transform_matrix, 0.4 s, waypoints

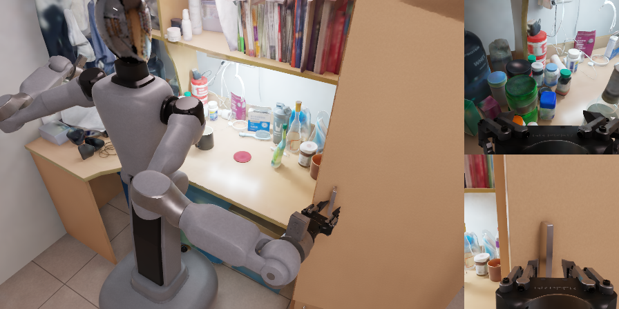R -26 -735 388, 97 -16 -18, -16 -99 1, 35. L 300 463 299, 75 -30 -59, -36 -93 1, 102. Camera -751 -832 1103, 67 40 -62, 51 -86 0
right matrix: 0.175 -0.164 0.971 -0.026 -0.020 -0.986 -0.163 -0.735 0.984 0.009 -0.176 0.388; gripper: 0.035
left matrix: 0.555 -0.365 0.748 0.300 -0.207 -0.931 -0.301 0.463 0.806 0.012 -0.592 0.299; gripper: 0.102

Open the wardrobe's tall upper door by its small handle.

right matrix: 0.179 -0.159 0.971 -0.034 -0.028 -0.987 -0.157 -0.725 0.984 0.001 -0.181 0.385
